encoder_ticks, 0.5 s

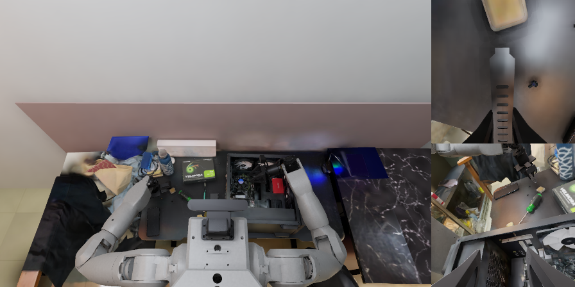R joints -10 -44 11 106 -27 -42 87, 450 -182 320, -18 92 -34, 90 2 -43, 44. L joints 4 55 -26 -100 -30 38 69, 482 376 46, 12 1 -99, -96 -25 -12, 18. Camera -86 2 1492, 54 0 -84, -1 -100 -1
1935,1542,2177,3255,1744,1569,3040,44,2099,2669,1750,914,1710,2478,2829,18

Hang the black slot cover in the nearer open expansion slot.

1913,1490,2223,3256,1651,1458,2974,44,1943,2697,1928,775,1768,2475,2716,0
